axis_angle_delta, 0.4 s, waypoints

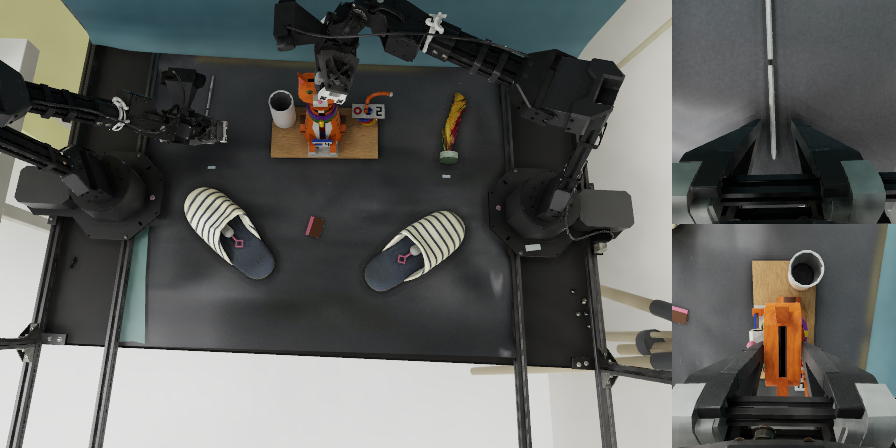R 182 17 221, -2 35 -94, 100 3 0, 32. L 169 297 14, 42 -4 -91, -6 -100 1, 27. Camera -269 -23 943, 23 0 -97, 4 -100 1

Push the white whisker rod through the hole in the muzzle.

right position: 0.0 0.0 -0.6; rotation: -0.96 -0.21 -0.20 0.3; gripper: 1.9
left position: 0.0 0.3 -0.2; rotation: 0.45 0.63 0.63 0.6; gripper: 2.7
